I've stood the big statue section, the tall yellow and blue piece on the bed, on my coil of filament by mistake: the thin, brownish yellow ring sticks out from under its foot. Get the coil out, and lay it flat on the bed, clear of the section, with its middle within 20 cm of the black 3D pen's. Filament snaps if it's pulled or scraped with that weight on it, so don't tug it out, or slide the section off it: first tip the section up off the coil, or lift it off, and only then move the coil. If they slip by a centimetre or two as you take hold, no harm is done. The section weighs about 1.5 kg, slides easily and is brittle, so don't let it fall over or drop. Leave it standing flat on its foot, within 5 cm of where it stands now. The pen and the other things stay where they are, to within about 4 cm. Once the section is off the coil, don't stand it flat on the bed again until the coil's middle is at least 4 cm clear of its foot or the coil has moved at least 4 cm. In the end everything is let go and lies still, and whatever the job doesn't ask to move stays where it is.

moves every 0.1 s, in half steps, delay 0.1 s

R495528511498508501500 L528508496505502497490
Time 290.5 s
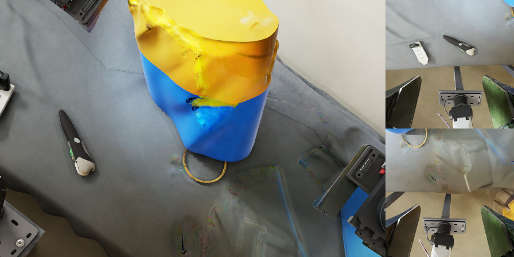C560 R590609276524588541584503446087 L483609347525588540584501446087

R489554524498518504500 L554518491508504494490
R481600544496532508488 L598528485516504487474
R478618558498546504488 L623524486526502481480
R480630568498558501484 L639520492534498475469
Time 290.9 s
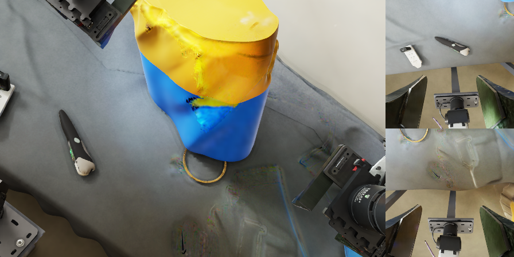C560 R585626280519593531579505439076 L496617342529588537579499439058

R489630577502564499491 L644518500537494473480
R495632583503570498486 L648516510538490470468
R495646587502572499491 L650514513538490467480
R493656587498570501486 L651512522537488466469
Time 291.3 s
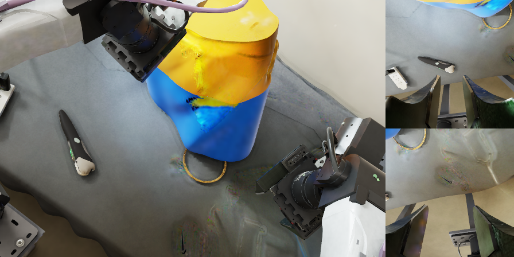C560 R580649290522595520560503420059 L519626336539581545575501434020

R490654586498570501491 L651514529536490467481
R490648583500568500487 L625514558528488474492
R487644578500566500491 L595508581520486480500
R487626564500558500490 L563494583515486483500
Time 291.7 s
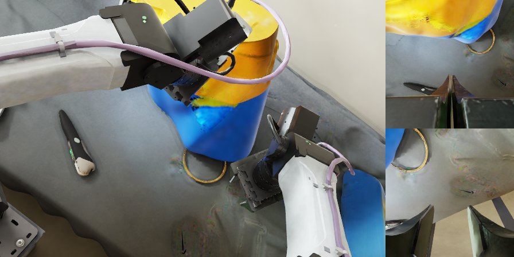C560 R576675302522597508534500406043 L538633338546572551573502432000

R489608553497552499494 L541480576513488484500
R495572539499540498495 L528464556513490484500
R500546533501530497500 L521458539513494484500
R506516527504520495500 L517462529511494488500
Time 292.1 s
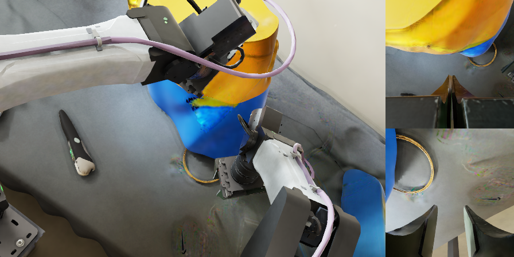C560 R573691308521598501514498401037 L542635344546570554576501435000

R507502522503512493500 L512468526511494491500
R506500513501506494500 L509470525509494492500
R504500507498504494500 L509470525509494492500
R505500504497502495500 L508474523507494493500
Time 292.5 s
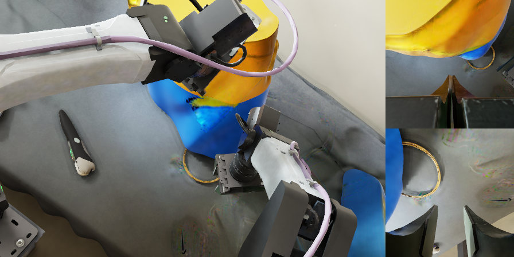C560 R573691310522598504509502400037 L543633345547568555576500435000

R504502502497502495500 L502486518505496497500
L499496510
R501502494 L498502504
R501500494
